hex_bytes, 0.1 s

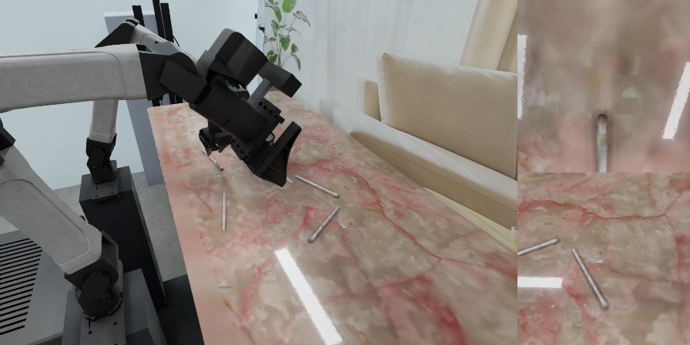R 22 303 452, 68 68 28, 39 -1 -92, 74. L -145 480 832, -1 100 -1, -84 -1 -54, 38. Camera 530, 0 56 83, 100 0 0

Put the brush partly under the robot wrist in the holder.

80080080080080080001080D7FC8448008008007D0
